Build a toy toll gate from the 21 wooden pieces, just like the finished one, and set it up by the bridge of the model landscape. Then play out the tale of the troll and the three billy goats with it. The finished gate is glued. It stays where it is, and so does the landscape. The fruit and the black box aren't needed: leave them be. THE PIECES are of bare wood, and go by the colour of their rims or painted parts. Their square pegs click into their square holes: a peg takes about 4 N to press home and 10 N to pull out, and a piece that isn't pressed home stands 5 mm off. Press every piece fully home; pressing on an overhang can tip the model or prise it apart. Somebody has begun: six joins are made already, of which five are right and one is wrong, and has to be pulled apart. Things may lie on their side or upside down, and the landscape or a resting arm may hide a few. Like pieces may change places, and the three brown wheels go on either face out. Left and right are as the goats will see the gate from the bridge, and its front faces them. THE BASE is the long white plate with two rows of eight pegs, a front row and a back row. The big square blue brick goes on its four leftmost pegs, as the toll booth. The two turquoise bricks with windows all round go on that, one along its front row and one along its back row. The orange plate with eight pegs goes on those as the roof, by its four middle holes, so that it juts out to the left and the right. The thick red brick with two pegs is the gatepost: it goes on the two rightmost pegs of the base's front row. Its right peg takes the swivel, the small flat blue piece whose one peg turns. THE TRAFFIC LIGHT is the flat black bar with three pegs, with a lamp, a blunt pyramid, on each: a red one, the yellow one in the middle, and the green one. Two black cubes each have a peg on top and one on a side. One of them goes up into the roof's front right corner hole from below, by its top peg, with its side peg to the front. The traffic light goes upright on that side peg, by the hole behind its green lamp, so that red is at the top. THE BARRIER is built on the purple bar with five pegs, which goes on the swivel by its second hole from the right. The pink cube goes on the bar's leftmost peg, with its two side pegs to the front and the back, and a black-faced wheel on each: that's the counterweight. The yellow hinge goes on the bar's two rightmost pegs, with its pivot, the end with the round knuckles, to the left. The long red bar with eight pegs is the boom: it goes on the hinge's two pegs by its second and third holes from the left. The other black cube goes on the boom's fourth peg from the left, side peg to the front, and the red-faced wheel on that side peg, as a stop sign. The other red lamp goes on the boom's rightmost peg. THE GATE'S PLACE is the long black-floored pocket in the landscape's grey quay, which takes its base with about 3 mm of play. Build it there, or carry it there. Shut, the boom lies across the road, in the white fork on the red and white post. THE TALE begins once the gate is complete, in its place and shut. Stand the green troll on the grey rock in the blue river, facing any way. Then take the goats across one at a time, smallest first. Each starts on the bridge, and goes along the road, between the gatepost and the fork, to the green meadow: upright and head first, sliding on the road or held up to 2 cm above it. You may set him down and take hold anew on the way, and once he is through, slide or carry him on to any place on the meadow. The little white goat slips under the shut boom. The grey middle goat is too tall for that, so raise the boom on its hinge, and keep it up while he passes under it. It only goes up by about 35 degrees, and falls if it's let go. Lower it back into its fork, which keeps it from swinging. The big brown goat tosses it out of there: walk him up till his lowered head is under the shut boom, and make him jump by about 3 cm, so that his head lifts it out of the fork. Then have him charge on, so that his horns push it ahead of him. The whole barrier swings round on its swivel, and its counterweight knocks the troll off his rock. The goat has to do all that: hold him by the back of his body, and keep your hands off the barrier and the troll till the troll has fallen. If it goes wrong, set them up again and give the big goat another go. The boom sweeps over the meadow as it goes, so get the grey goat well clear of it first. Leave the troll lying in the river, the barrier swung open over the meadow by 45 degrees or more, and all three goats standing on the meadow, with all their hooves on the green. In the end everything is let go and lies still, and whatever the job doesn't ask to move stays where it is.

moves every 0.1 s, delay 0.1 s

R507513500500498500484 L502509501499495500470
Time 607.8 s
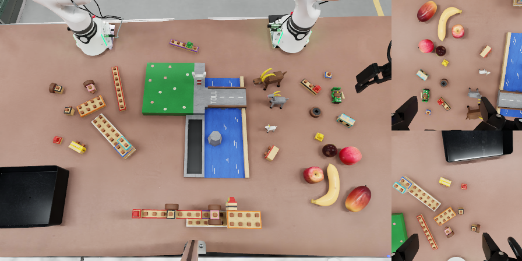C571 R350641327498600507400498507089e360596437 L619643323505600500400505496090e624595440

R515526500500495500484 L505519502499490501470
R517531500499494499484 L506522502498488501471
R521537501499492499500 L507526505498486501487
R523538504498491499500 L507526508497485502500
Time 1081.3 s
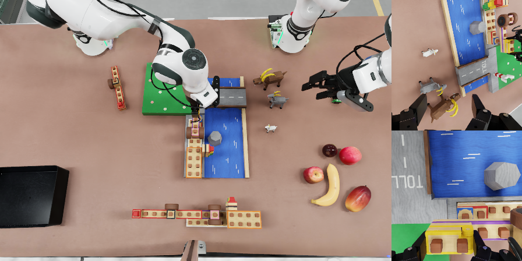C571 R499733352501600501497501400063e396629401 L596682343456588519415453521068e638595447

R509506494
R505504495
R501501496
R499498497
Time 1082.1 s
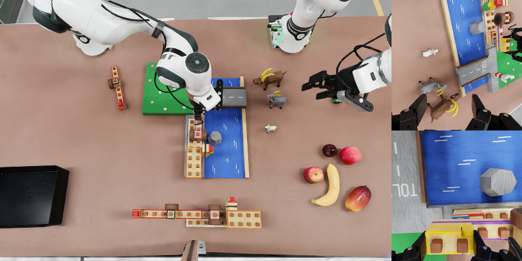C571 R502735350502600501495501400063e399632400 L596682343456588519415453521068e638595447

R497498502
R497498502
R497498502
R497498502
R498499502
R498500502
R498501501
R498501501
R498501501
R498501501
R498502501
R498502501
R498501500
hold
R499501499
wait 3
R500502500
hold
hold
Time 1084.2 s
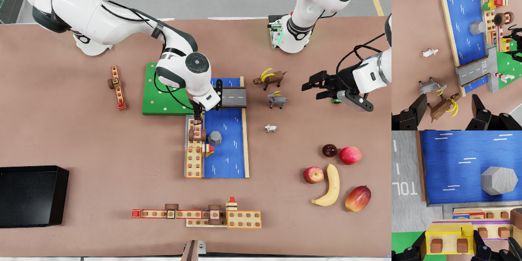C571 R502736350501600500496500400063e398632400 L596682343456588519415453521068e638595447

R501502500
R501503501
R501504501
R501505501
R501506501
R501505501
R501503500
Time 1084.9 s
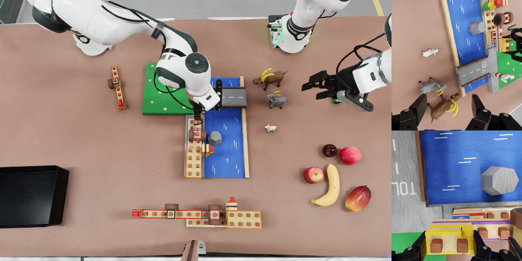C571 R502736350502600500496500400063e398632400 L596682343456588519415453521068e638595447

R501503500
R501502500
R501502500
R501502500
R501502500
R501502500
R501502500
R501502500
R502501500
R502501500
R502501500
R500503501
R499506502
R499508503501500501490
R498510504
R497512505
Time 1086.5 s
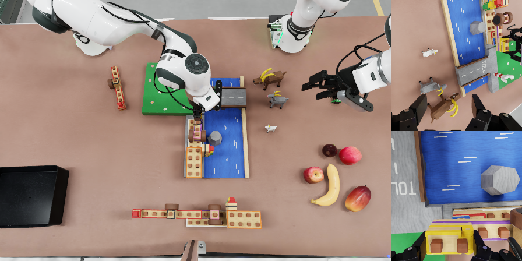C571 R501737350502600500496500400063e398632400 L596682343456588519415453521068e638595447

R497514505502499502490
R496515506
R496515506
R498507504
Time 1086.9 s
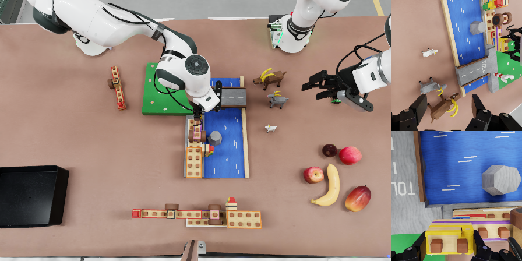C571 R501738350501600500495501400063e399632400 L596682343456588519415453521068e638595447

R499500502500499501490
R499500502
R499500502
R499500502
R499500502
R499500502
R499500502
R499500502
R499500502
R499500502
R499500502
R499500502
R499500502
R499500502
R499500502
R499500502501498500490
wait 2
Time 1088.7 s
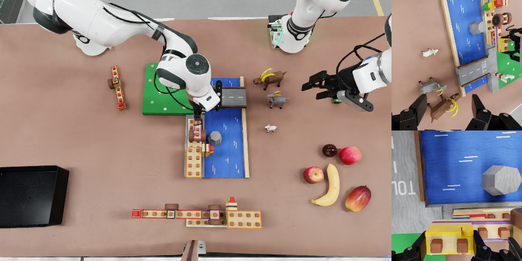C571 R501738350501600500497500400063e399632400 L596682343456588519415453521068e638595447

hold
hold
hold
hold
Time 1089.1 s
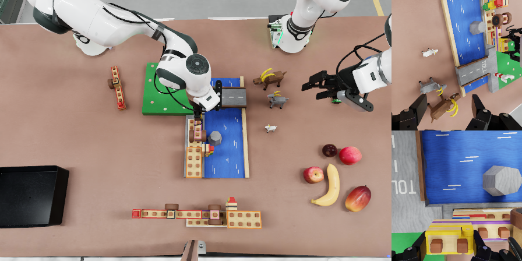C571 R501738350501600500498500400063e399632400 L596682343456588519415453521068e638595447

hold
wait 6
R499500501501500500516
R499500501501500500516
R499500501501500500516
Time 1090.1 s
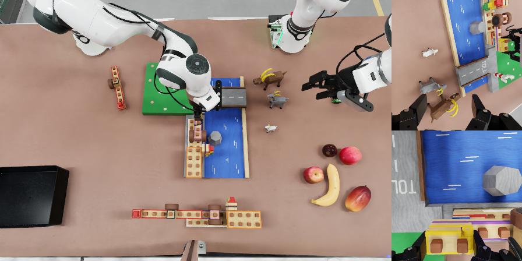C571 R501738351501600500498500400066e399632400 L596682343456588519415453521068e638595447

R501500500500500499511
R505498494
R505498493498500497500
R505498493498500497500
R504498494
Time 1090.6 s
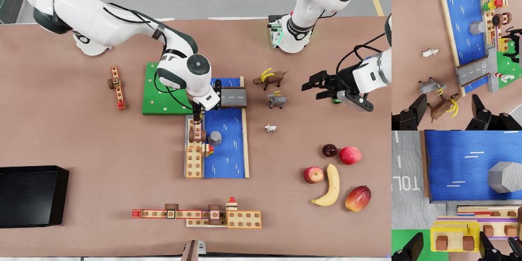C571 R500739352499600502498502400079e399632400 L596682343456588519415453521068e638595447

R503499495
R501500497
hold
R499489499
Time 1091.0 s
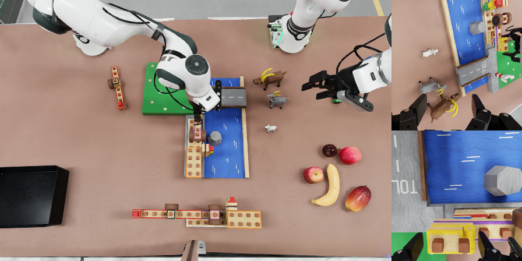C571 R501738351501600501498501400079e398632400 L596682343456588519415453521068e638595447

R499478499
R498468499
R496460499
R488458502500501502500
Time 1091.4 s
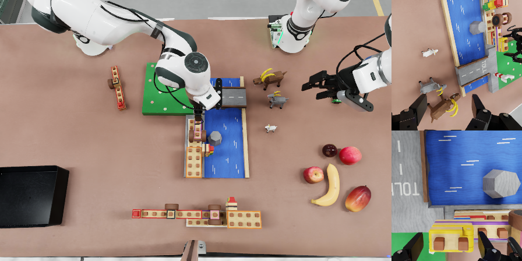C571 R502735351503600500498501400079e397631400 L596682343456588519415453521068e638595447

R481458505501502503500
R467468510504505504500
R455478515506509505500
R451486517507510505500e478468518
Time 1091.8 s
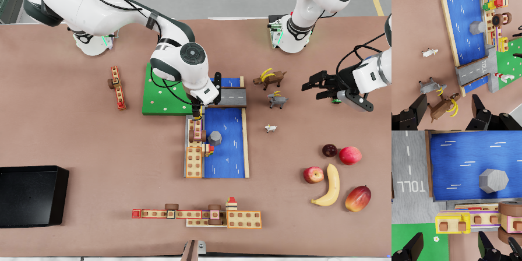C571 R499724351503600502496502400079e394626403 L596682343456588519415453521068e638595447

R446493519507512506500e478468520
R445497520507514507500
R445499519507515508500
R444501519507517508500
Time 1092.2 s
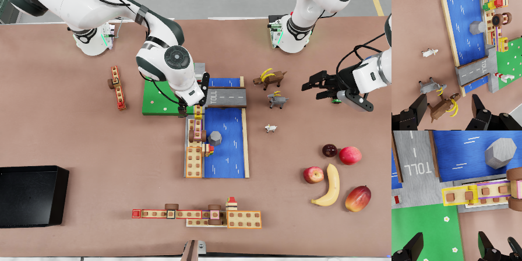C571 R487724356501599511486511402079e387619405 L596682343456588519415453521068e638595447

R444502519507518509500
R449501518507517509500
R450501518507517509500
R450501519507518510500
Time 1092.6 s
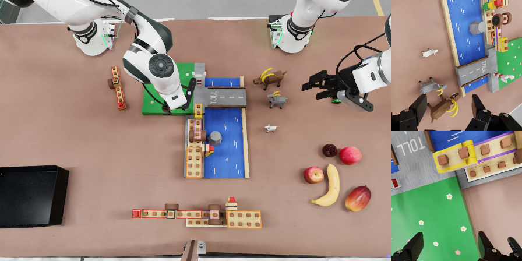C571 R473727360498598520470518406079e382615408 L596682343456588519415453521068e638595447

R455500517506516509500
R454500517507517510500
R453500518507518511500e496484520
R458499516506516510500e498486519
